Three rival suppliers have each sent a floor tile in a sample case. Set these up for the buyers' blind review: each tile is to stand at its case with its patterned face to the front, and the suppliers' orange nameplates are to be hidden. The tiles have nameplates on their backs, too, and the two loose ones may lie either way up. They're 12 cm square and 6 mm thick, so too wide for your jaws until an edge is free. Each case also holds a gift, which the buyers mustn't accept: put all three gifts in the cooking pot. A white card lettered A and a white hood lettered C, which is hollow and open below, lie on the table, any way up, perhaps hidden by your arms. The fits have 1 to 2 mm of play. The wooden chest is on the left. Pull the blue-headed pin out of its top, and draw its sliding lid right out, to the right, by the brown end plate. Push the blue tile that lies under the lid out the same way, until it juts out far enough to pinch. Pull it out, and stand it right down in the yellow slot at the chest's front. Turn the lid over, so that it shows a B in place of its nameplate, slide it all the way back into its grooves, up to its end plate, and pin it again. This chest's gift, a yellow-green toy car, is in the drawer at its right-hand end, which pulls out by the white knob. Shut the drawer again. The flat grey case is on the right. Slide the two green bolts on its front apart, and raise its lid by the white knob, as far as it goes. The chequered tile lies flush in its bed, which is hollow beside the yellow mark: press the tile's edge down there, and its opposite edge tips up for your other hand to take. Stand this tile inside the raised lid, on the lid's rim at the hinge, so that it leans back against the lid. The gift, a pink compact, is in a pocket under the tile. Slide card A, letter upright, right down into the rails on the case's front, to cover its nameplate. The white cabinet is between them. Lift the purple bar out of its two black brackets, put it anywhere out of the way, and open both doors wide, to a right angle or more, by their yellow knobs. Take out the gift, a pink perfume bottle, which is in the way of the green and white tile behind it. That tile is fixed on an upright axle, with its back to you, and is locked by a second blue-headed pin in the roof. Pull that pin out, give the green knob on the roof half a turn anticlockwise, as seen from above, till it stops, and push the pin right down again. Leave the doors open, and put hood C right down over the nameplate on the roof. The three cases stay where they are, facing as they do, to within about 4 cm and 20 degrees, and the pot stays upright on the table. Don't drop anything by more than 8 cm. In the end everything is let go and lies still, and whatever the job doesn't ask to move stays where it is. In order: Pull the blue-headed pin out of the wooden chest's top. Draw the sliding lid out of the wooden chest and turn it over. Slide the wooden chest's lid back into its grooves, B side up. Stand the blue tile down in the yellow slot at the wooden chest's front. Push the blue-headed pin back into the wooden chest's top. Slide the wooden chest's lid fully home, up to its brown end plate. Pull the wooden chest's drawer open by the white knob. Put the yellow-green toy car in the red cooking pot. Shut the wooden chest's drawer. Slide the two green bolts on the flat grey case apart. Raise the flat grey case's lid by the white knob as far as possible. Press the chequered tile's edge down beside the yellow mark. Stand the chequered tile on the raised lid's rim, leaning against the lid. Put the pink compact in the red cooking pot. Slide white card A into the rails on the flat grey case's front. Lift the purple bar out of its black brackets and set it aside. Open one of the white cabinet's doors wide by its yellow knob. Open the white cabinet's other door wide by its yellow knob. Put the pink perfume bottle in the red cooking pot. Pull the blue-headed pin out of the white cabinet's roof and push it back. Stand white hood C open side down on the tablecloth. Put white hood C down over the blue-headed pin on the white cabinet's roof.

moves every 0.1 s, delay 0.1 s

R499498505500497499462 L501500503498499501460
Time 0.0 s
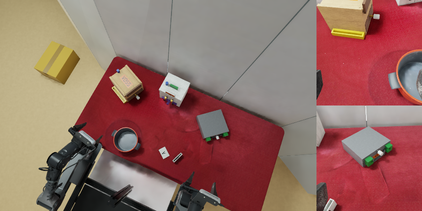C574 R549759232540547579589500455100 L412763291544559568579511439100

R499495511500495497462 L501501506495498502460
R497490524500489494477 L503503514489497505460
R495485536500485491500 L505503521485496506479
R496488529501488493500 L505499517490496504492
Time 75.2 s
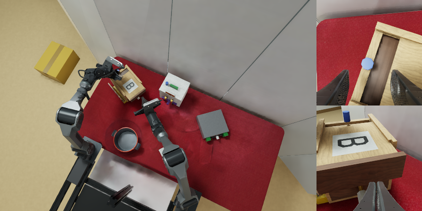C574 R471795344460528588591500541000 L432782383528583548585502447043

R497504501 L501507498497500500500
R497504501 L501508498497500501500
R497504501 L501508498497500500500
R497503501 L501508498497500500500
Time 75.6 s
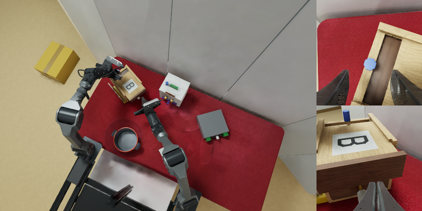C574 R471795344460528587591500541000 L432782383528584548585502448043

R497501501 L502507498497501500500
L502507498497501500500
L502507498497501500500
L501507498497500500500
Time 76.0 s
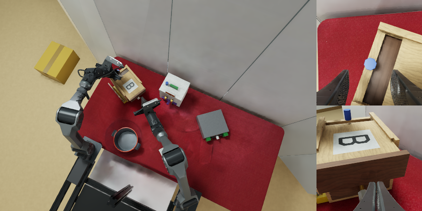C574 R470795344460528587591499542000 L432782383527584548585502448043

L502507498497500500500
L501506498
L501505498
L501505498
L501505499
L501505499
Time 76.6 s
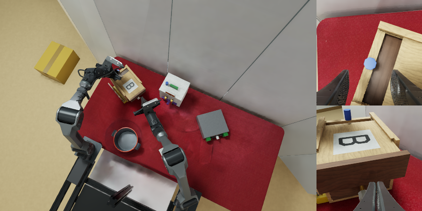C574 R470796344460528587591499542000 L432783383527584547585501448043

L502504499
L501503499
L501503499
L501503499
L501503499
L501503499
L501503499
L501502499
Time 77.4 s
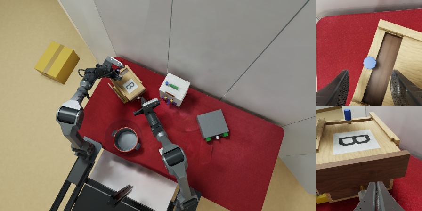C574 R470796344460528587591499542000 L432783383527584546585501448043

hold
hold
hold
L504506504
L506512508
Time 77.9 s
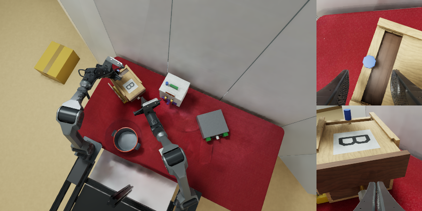C574 R470796344460528587591499542000 L432784383527585545585501448043

L507519513500499500500
L508521516502498499500
L508515514502498499500
L507509511503499499500
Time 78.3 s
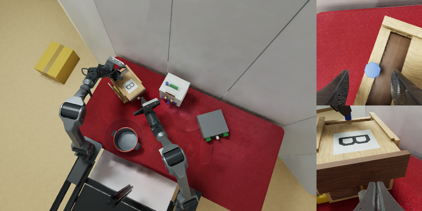C574 R470796344460528587591499542000 L432791386526586544586500448043

L505502507
L504499505
L503497504502500499463
L503498503502500499463
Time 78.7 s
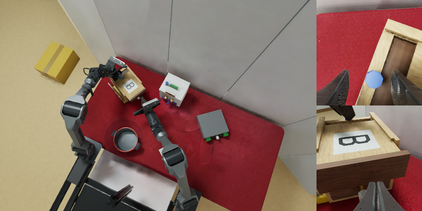C574 R470796344460528587591499542000 L433793387526585545586500449036

L503498503502500500479
L502498503502500500491
L501498503502500500491
L500498503502500500491
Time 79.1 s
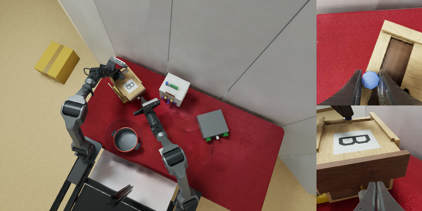C574 R470796344460528587591499542000 L434793387527585545586500449016

L500498503
L500498503
L500493503
L500488503
R498500502500502500500 L500477503
R495501504 L500467502
R490502508500503500500 L500466502
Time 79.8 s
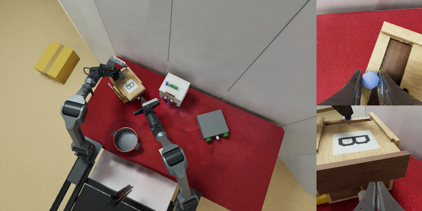C574 R470795345461528588591499541000 L434791387527586544586499449016

R487502511501503500500 L500468502
R485501515501503501500 L500478502
R485500518501503501500 L499488499
R486500519501503501500 L499493499
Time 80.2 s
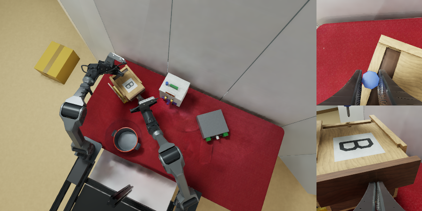C574 R465796349464527589593499538000 L435784388527585546586500449016

R487500518501503500500 L499494499
R489500514 L498493499
R491500511 L498493499
R494500507500501500500 L499493499
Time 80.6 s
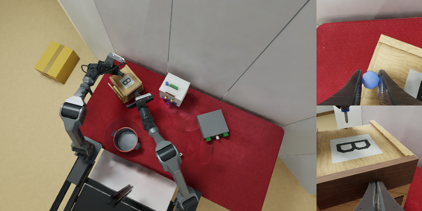C574 R461796355467525591594499535000 L434784388527585545586499449016

R496500505 L499493499
R497500503 L499493499
R496500502 L499493499
R496500501 L499493499
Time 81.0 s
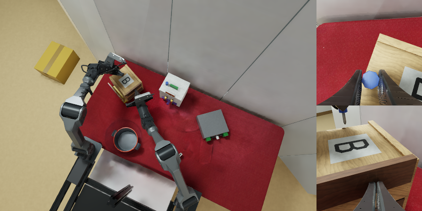C574 R461796356468526591594500533000 L434784388527585545586499449016

R496500500 L499493500
R500500496 L498493500
R504500491500498499500 L499494500
R509503483500496497540 L499495499
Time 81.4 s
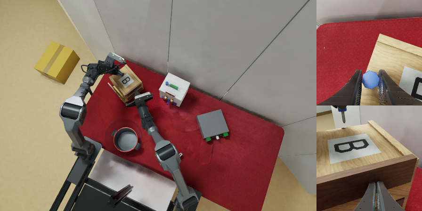C574 R461797356468526591594500533000 L434783388527585545586500449016

R514502477500495495540 L499495499
R514500480502494490528 L499496499
R513502485503494486508 L499496499
R509506491504493482500 L499497500
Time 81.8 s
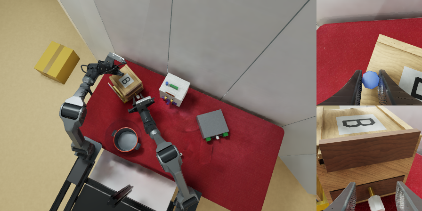C574 R463801348464532588592493539040 L434783388527585546586500449016

R506509494505492479500 L499497499
R504510495504492478500 L500496499
R504512495503493479500 L500497499
R504513496502494483500 L499497499
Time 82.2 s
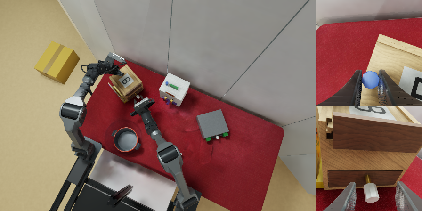C574 R464804346464535586584472547040 L434783388527585546586500449016

R505513496501496486500 L499497500
R505513496500497488500 L499496500
R505514496500497488500 L499496499
R506514496499498489500 L499497499
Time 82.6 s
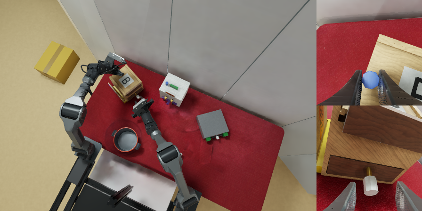C574 R464806345464538585575458550040 L434783388527585546586500449016

R505514496499498490500 L499496499
R504513496499498491500 L500496499
R502510496499498494500 L499497499
R502507497499499497500 L499497500
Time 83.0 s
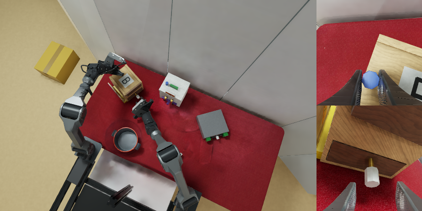C574 R465809345466541584569450552040 L434783388527585546586500449016

R502505497 L499497500
R502504497 L500497499
R502504497 L500497499
R502504498 L499497499
R502504498 L499497500
R502504497 L499497500
R502504498 L499497499
R502504497 L499496499
R502504497 L499497499
R502504497 L499497499
R502504498 L500497499
R502505498 L500497499
R501504498 L499497499
R501504498 L499496500
R501504498 L499497500
R501503498 L499497499
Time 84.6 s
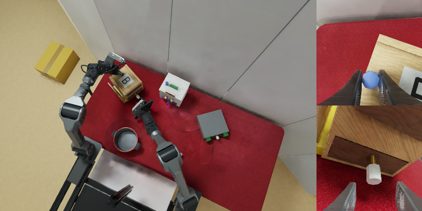C574 R465810345466542584568449553040 L434783388527585546586500449016

R501503498 L499496500
R501502499 L499497500
L499497499
L500497499
L500497499
L499497499
L499497500
L499497500
L499497499
L500497499
L500497499
